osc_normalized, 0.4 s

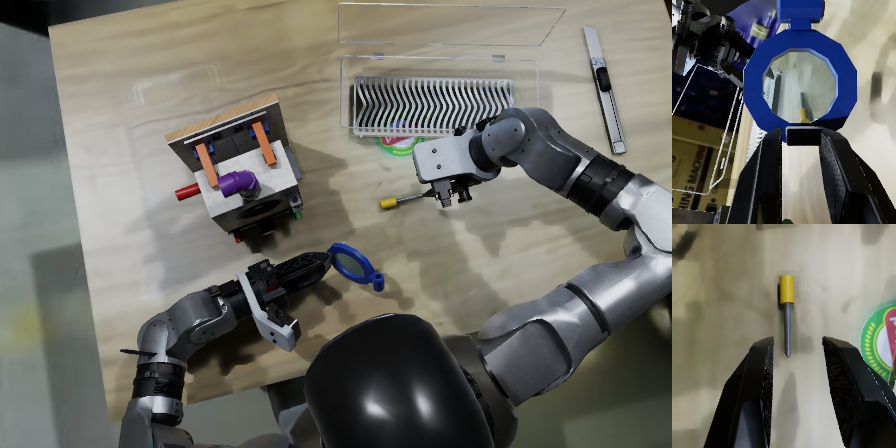R 225 -183 66, 13 55 -82, 97 -24 -1, 25. L 188 -8 72, -4 -99 -16, -46 16 -88, 18. Camera 100 19 931, 15 -8 -99, -46 -89 0

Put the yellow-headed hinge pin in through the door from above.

[-0.001, 0.026, -0.026, 0.000, 0.000, 0.000, 0.37, 0.050, 0.073, 0.029, -0.109, -0.152, 0.224, 1.00]
